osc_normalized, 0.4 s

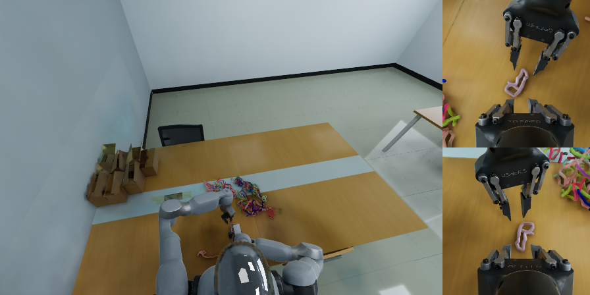R 356 -35 26, 49 11 -86, 21 -98 0, 36. L 412 -15 35, -19 -11 -98, -48 88 -1, 25. Camera -44 44 1339, 68 -2 -74, -5 -100 -2

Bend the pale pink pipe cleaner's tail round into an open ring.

[0.019, -0.118, 0.238, 0.009, -0.028, 0.314, 0.28, -0.468, 0.323, 0.133, 0.022, -0.032, 0.155, 0.47]
